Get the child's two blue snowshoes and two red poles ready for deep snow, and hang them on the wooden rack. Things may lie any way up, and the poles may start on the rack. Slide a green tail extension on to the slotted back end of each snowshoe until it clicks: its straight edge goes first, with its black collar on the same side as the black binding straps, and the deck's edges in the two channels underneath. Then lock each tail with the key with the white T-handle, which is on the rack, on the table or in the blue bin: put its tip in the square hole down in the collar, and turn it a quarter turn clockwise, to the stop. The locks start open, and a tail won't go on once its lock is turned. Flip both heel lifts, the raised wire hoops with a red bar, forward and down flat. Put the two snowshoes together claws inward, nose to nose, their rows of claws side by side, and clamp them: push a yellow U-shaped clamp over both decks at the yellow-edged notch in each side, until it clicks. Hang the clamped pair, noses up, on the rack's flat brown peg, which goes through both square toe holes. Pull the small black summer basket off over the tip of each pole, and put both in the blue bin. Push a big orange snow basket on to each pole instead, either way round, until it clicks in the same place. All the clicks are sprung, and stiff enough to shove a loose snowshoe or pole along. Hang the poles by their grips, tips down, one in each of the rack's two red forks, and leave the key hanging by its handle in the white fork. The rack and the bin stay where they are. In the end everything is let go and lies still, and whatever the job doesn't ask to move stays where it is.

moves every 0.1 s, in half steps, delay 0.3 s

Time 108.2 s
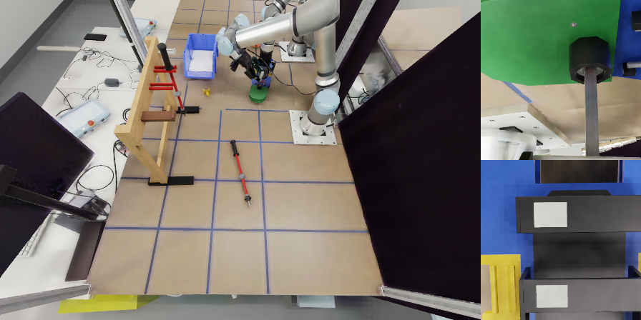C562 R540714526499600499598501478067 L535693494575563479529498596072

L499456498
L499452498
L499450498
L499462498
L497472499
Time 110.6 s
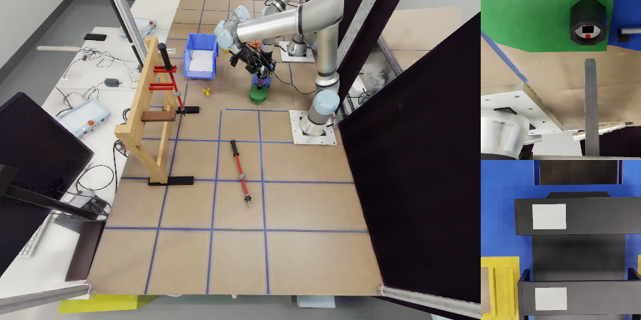C562 R541714526500600500598500478079 L535683494575563481526498597072

hold
hold
hold
hold
hold
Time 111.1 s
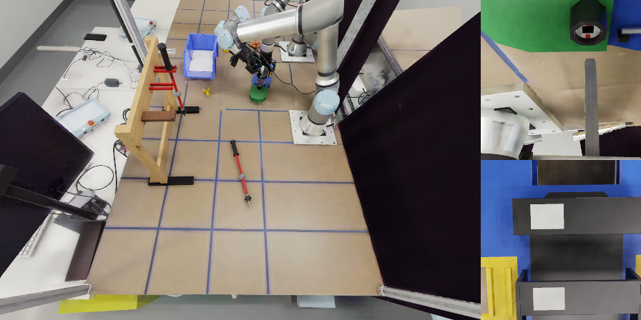C562 R541714526501600500598499478079 L535684494575563481526498597072

hold
R498488501500500500508
R498476501500500500508
R500464500500500500508
R500456500499500503508
R500452500
R500450500
R500448500
R500454500
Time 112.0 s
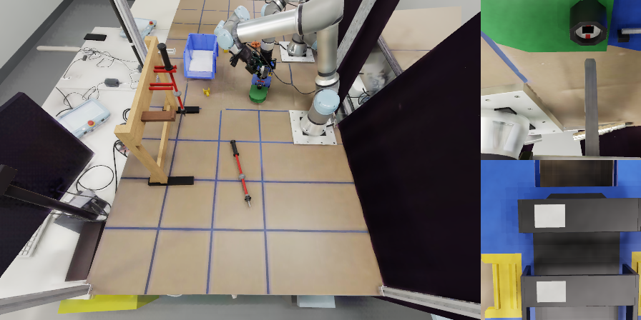C562 R541711526500600500598500478087 L535684494575563481526498597072

R500466500
R500478500
R502488499
R502494499
hold
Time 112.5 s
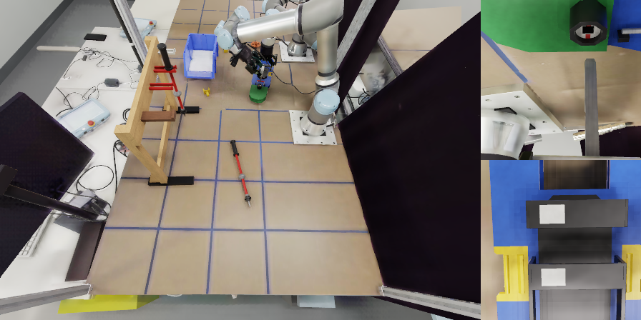C562 R541704526500600500598500478087 L535684494575563481526498597072

hold
hold
hold
hold
L497500499
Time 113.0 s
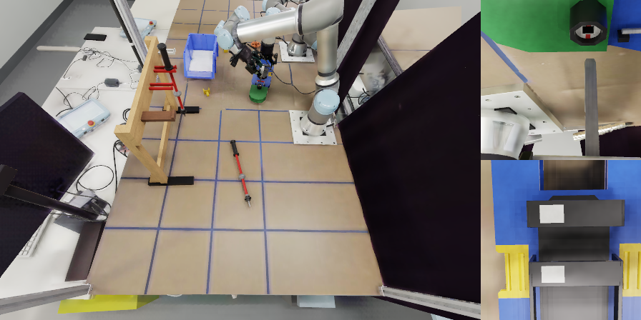C562 R541703526499600500598500478087 L535684494575563481526498597072

L493500499497498503490
L485500500494494507490
L476500499490488513490
L463500501487482521490
L452498501483478527490
L442494501479472533490
L433490501475466539490
L421486499472460542490
L412482498472454547490
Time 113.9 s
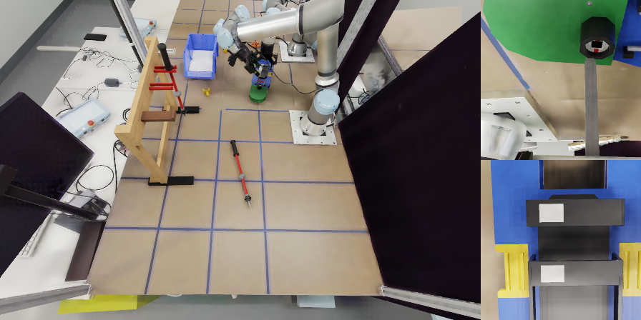C562 R541703526499600500598500478087 L532684494572567482519505598072

L403476498472448551490
L394468497471442554490
L387460496472436558490
L380452495473430559490
L375442493477424562490
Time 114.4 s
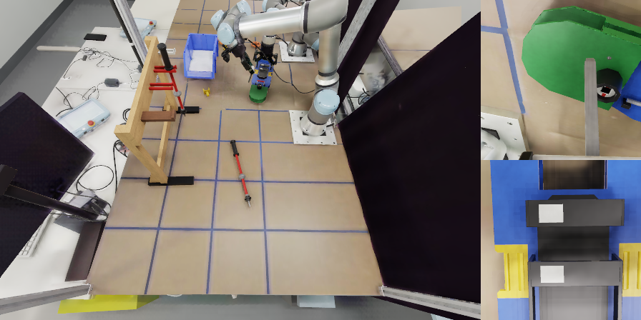C562 R541703526499600500598500478087 L520682494559580486496521598072

L370432491479418563490
L366422488482414564490
L365410484486410565490
L364400482491406565490
L367390479495404565490
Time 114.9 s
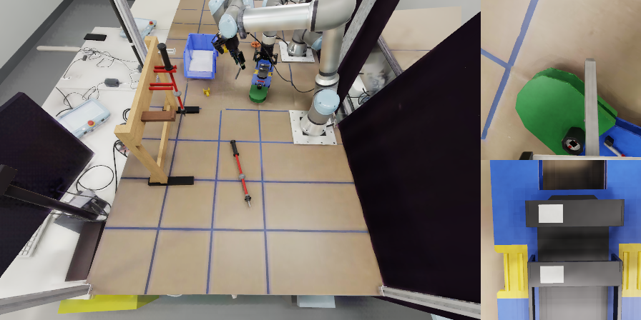C562 R541703526500600500598500478087 L502675493536593491454526585072

L371378477502402565490
L373370474506400565490
L379360471512400562490
L386352468516402563490
L394346465522404560490
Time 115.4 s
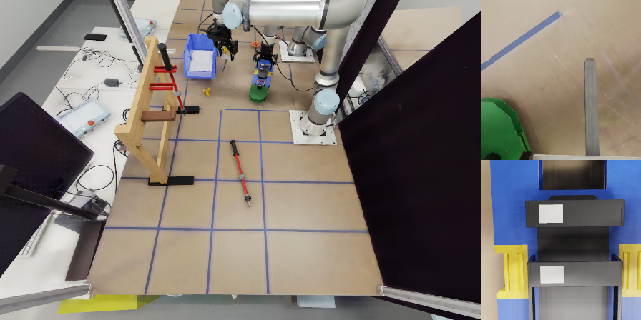C562 R541703526500600500598500478087 L482661491506600496414507551072

L402342464526406561490
L412340462530410559490
L420338460533414556490
L430338458536418554490
L439342459539424551490
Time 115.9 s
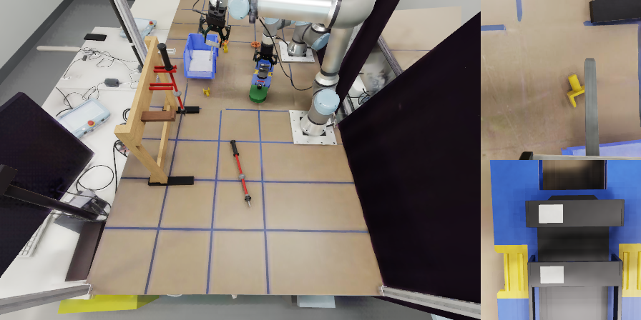C562 R541703526500600500598500478087 L465640486475597499403475501072

L448346459538428549490
L457352462539434546490
L466360462538440543490
L474372465536448539490
L480384467535454535490
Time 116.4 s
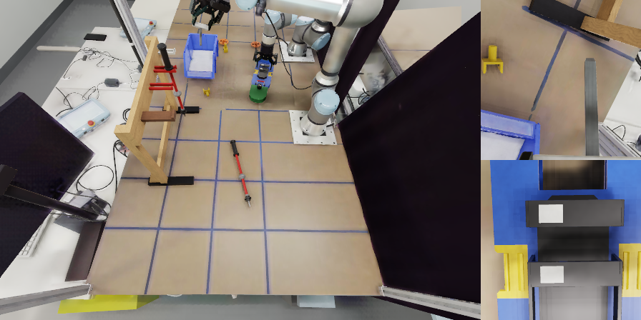C562 R541703526500600500598500478087 L454617481449586500422454457072

L486398471530462530490
L490412476526468526490
L491430480520476522490
L496448485515482515490
L498466490508490509490
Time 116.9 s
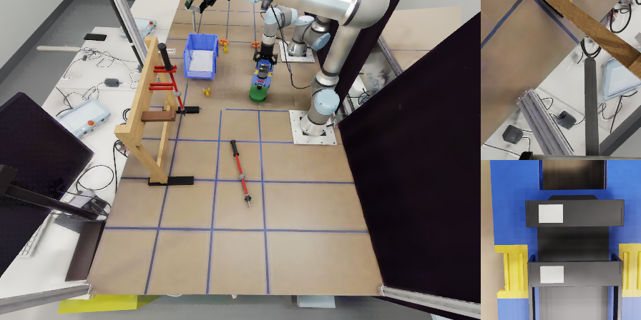C562 R541703526500600500598500478087 L450599476434575499447452430072

L499478494505494507490
L500486496
L501490497
L501492497
L501496497
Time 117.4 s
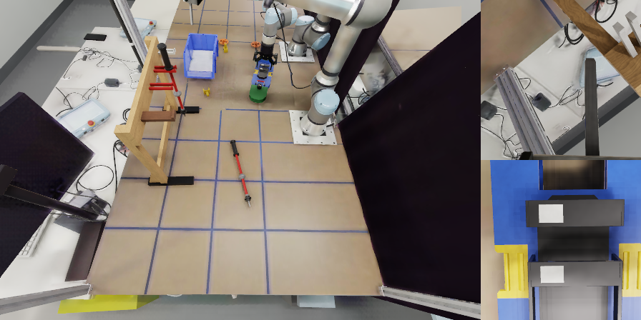C562 R541703526500600500598500478087 L449592474429570498457454423072

hold
hold
hold
hold
L491506495504496500490
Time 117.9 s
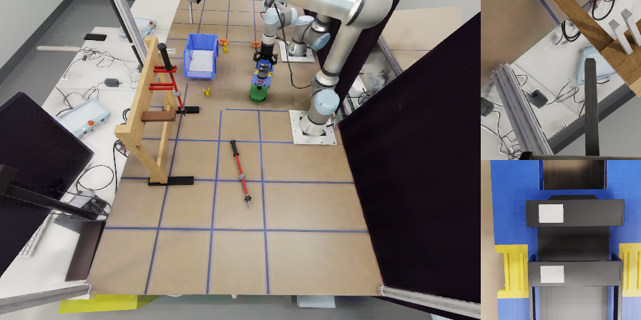C562 R541703526499600500598500478087 L449591474428569498458453422072

L468512481516486502490
L437524460530472504490
L404540433547456508490
L378550409561444511490
L365556388571436513490
L368558380574436514490
L381554386567442515490
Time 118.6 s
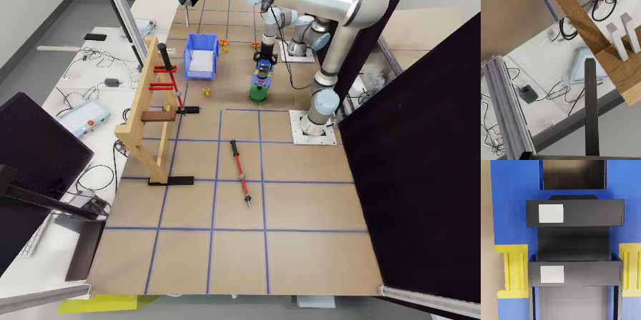C562 R541703526499600500598500478087 L443594469427568498467462414072

L408542407553454512490
L439530435536470508490
L464522461521482504490
L481514480512492502490
L490508491504496500490
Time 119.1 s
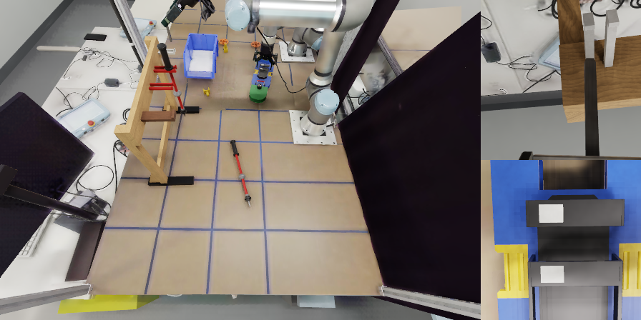C562 R541703526499600500598500478087 L425601453423564497498493400072

L494506496
L497504499
hold
hold
hold
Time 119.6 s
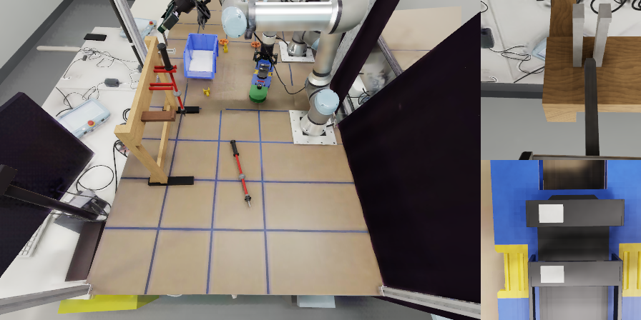C562 R541703526499600500598500478087 L422603449422563497504500400072

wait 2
L500510500
L500522500
L500534500
L500540500
L500538500
L500540500
L500544500
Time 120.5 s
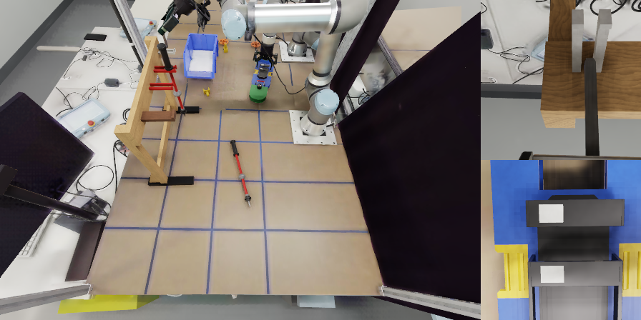C562 R541703526499600500598500478087 L422605449422563497504500400072

L500548500
L500550500
L500546500
L500548500
L502548499
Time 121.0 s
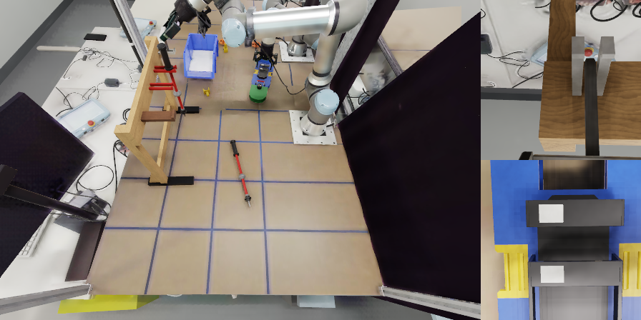C562 R541703526499600500598500478087 L422611449422563497504500400072

L502550499
L502550499
L500552500
L500542500
L500536500
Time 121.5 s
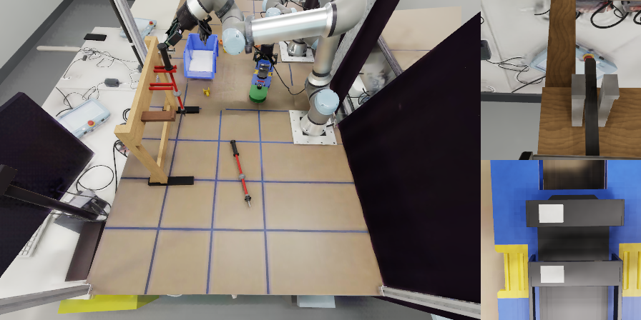C562 R541703526499600500598500478087 L422618449422563497504500400072

L500528500
L500520500
L500514500
L502510499500500500516
L502506499500500500516
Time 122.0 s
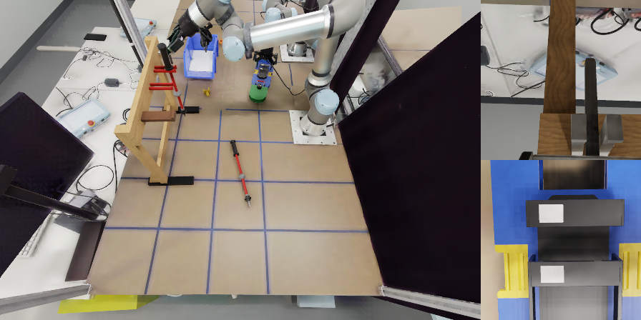C562 R541703526499600500598500478087 L422624449422563497504500400072

L502504499500500500516
L500502500500500500516
L500500500500500500516
hold
hold
